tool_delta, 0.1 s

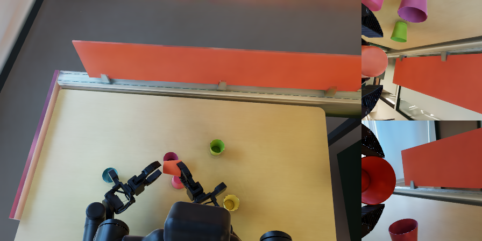R 7 1284 352, -52 14 84, -1 98 -17, 76. L -84 1283 350, 75 13 65, 2 -98 17, 78. Camera 1495, 1 91 41, 100 -1 0

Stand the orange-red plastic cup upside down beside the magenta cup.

R500500500500500500487 L490501516500499500496
